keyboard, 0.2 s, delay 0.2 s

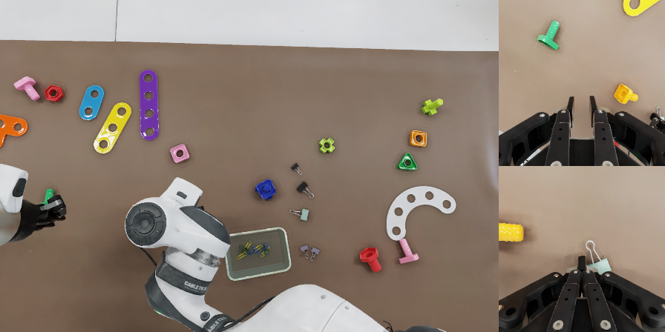R -145 865 -7, 1 100 1, 96 -1 29, 0. L -390 697 -7, 0 100 0, 85 0 52, 22. Camera 883, 3 99 15, 100 -3 0

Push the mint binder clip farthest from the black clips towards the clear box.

R> d14 w3 e3 L> x1
